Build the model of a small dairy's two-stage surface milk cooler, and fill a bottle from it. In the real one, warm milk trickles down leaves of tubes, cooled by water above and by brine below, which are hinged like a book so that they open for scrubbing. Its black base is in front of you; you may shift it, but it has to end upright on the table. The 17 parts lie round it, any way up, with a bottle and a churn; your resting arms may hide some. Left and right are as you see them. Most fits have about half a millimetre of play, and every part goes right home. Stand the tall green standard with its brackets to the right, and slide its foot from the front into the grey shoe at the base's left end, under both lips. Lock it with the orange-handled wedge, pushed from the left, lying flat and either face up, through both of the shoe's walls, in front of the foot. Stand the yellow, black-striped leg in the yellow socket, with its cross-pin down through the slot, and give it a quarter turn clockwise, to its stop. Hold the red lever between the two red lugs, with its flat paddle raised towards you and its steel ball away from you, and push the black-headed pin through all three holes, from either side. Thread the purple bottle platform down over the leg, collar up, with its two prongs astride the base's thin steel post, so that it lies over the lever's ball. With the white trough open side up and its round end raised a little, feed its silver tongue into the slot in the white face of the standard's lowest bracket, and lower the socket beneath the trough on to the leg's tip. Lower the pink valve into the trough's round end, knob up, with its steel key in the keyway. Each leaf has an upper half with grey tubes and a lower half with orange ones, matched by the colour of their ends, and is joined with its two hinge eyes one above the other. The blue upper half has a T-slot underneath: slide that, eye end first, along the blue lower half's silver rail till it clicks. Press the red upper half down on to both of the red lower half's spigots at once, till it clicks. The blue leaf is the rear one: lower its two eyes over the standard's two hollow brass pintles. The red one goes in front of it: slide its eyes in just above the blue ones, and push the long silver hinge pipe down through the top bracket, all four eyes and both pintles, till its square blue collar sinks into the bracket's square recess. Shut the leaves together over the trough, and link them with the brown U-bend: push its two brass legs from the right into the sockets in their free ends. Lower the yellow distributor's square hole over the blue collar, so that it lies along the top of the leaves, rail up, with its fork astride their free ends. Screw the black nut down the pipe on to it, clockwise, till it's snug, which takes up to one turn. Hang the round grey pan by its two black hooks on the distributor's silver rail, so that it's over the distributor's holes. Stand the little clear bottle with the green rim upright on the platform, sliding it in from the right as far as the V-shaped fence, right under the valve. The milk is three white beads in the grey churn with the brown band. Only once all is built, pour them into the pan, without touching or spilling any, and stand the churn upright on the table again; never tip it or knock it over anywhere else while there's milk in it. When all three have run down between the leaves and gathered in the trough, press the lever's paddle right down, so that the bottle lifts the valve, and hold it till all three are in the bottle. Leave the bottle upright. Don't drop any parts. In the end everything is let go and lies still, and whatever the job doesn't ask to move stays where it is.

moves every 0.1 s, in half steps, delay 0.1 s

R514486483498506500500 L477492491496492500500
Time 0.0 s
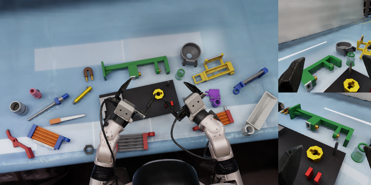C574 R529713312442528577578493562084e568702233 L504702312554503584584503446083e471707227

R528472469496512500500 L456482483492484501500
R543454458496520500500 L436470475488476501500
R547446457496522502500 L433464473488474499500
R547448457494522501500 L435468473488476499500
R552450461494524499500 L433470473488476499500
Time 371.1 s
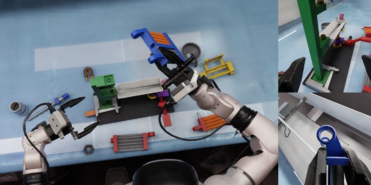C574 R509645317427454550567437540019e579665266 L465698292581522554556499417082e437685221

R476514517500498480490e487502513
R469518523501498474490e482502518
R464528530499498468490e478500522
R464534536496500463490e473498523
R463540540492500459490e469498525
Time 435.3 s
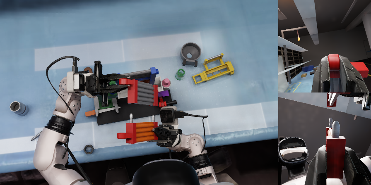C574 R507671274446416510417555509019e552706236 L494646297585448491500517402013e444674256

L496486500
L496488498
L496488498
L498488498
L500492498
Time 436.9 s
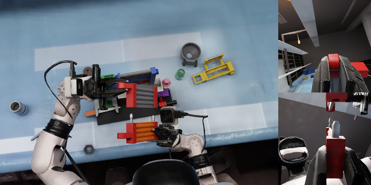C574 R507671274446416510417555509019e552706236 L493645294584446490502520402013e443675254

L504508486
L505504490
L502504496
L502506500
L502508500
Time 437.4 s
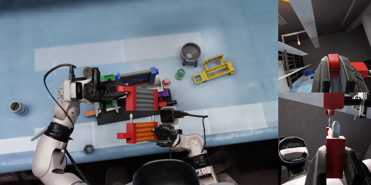C574 R507671274446416510417555509019e552706236 L493645292583446490502521402013e443677253

L502508500
L502506500
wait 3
L500500498
L501500494
L501500490
L499500490
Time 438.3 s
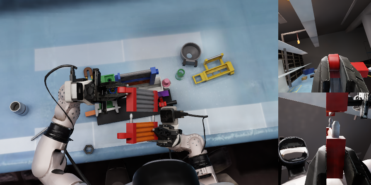C574 R507671274446416510417555509019e552706236 L493646292584447490501520402013e442677252

L499498490
L499498490
L499500490
L499500490
L501500490
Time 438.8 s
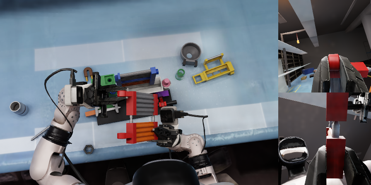C574 R507671274446416510417555509019e552706236 L493646290584447490501519402013e441678250

L501500488e501512492
L501500492e503512494
L501498494
L500498496
hold
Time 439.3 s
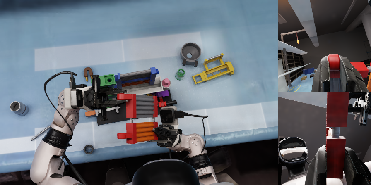C574 R507671274446416510417555509019e552706236 L493646288584447490502520402013e441679249

hold
hold
L501500494
L501502490
L502502486
L502504482
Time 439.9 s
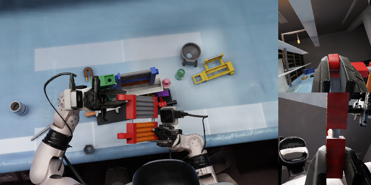C574 R507671274446416510417555509019e552706236 L493647288584446492503519402013e441679248

L502504480
L502504482
L501502488
L501500492
L501500494
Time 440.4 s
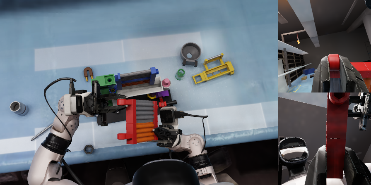C574 R507671273446416510417555509019e552706236 L493647285584446492503519402013e440680246

L501502494
L501502494
L501502494
L503500494
L502500496
L502502496
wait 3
L502502498500502502516
L502502498500502502516
L500500500500500500512
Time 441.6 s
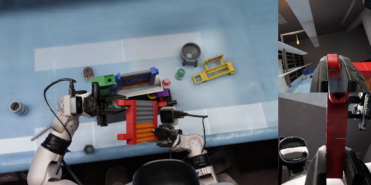C574 R507671274446416510417555509019e552706236 L493647284584447490501520402022e440680246

L499498506
L499498506
L497498506
L498498504
L498498504
L498498504
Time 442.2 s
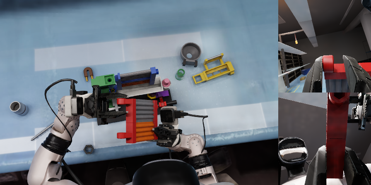C574 R507672274446417510417555510019e552706236 L493647284584447489501521402028e440680246

hold
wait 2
L486508502
L475514503
L469516505
L477510506
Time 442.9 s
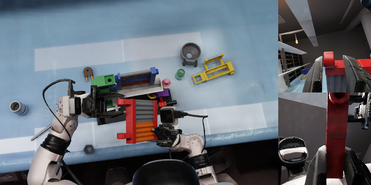C574 R507672274446417510417555509019e552706236 L491649284584447490501521402028e440680245

L481508504
L481508504
L481508504
L481508504
L482510502
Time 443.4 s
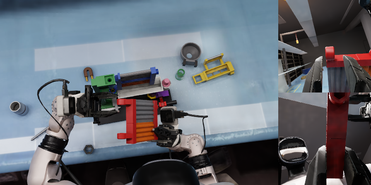C574 R507671274446416510417555509019e552706236 L488651285584447490501522402028e439680245

L482508502
L488506503
L492502503e504510496
L494500501e504510496
hold
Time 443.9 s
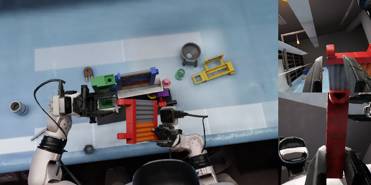C574 R507671274446416510417555509019e552706236 L485652285584446490502521402028e440681244

hold
hold
hold
hold
hold
